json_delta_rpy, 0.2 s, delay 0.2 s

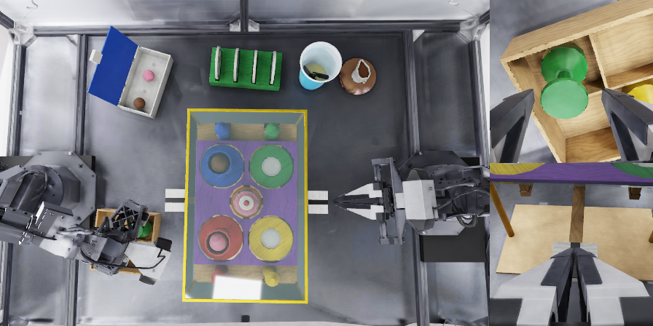R -18 -180 223, -6 91 -41, 100 6 -1, 0. L -93 253 76, 0 0 -100, -91 41 0, 52. Camera -2 -7 865, 9 1 -100, 0 -100 -1

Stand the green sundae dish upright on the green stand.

{"left": {"position": {"x": 0.4, "y": -0.4, "z": -0.6}, "rotation": {"roll": 0.0, "pitch": -0.2, "yaw": 0.3}, "grip": 0.55}}
